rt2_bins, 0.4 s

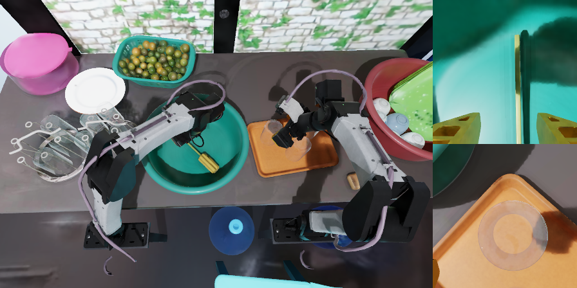R 322 -252 141, 31 45 -84, 78 -62 -4, 93. L 326 92 94, 25 35 -90, 68 -73 -9, 37. Camera -24 -17 823, 39 -1 -92, -3 -100 0

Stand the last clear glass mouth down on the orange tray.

0 127 126 137 129 127 128 0 127 125 146 128 127 128 152
